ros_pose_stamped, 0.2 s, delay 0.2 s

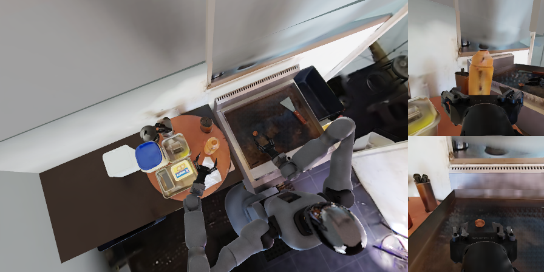R 456 -77 42, 91 7 -41, 8 -100 0, 65. L 472 278 133, 74 -66 -17, -67 -75 -1, 100. Camera 321 371 1345, 21 -9 -97, -40 -92 0
right_pose: {position: {x: 0.4565, y: -0.0774, z: 0.0421}, orientation: {x: -0.840, y: -0.032, z: -0.542, w: 0.022}}
right_gripper: {position: 0.0646}
left_pose: {position: {x: 0.4720, y: 0.2776, z: 0.1326}, orientation: {x: 0.714, y: -0.274, z: 0.603, w: 0.228}}
left_gripper: {position: 0.0999}

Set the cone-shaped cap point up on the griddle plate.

right_pose: {position: {x: 0.4824, y: -0.0763, z: 0.0209}, orientation: {x: -0.840, y: -0.030, z: -0.542, w: 0.022}}
right_gripper: {position: 0.0550}
left_pose: {position: {x: 0.5030, y: 0.2456, z: 0.1255}, orientation: {x: 0.714, y: -0.275, z: 0.602, w: 0.229}}
left_gripper: {position: 0.1018}
